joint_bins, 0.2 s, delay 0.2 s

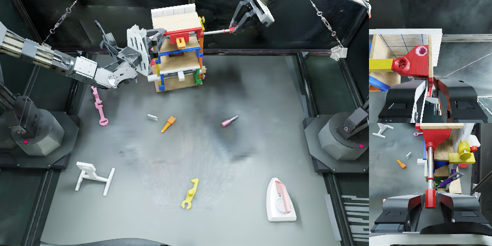R joints -60 3 7 46 71 -84, 280 -132 244, -18 69 -71, 97 23 -2, 16. L joints 7 -4 43 117 61 134, 212 81 280, 85 -53 2, -2 1 100, 5. Camera -428 0 810, 54 2 -84, 2 -100 -1

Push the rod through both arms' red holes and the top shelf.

128 128 128 128 128 128 0 128 128 128 128 128 128 0
